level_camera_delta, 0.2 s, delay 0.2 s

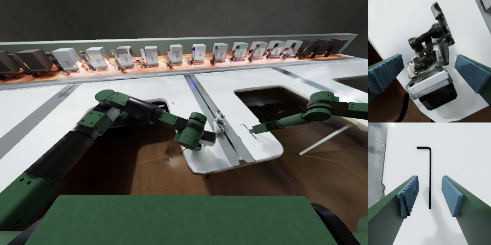R 425 480 395, -11 88 47, 97 0 24, 36. L 70 476 310, 10 94 33, 96 0 -29, 86. Base. Head 0 46. Camera 1283, 0 72 69, 100 0 0

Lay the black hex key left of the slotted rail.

R500500500500500500499 L500502500500500500429 B500500500 E500499
